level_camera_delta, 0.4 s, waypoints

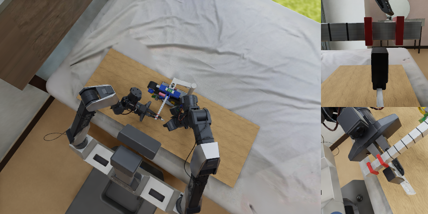R 33 913 130, -60 80 -1, 68 51 52, 25. L -15 1013 177, 87 28 -41, -43 3 -90, 5. Camera 1229, 0 97 23, 100 0 0

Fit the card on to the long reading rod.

R500500500500500500499 L513469490500502499495
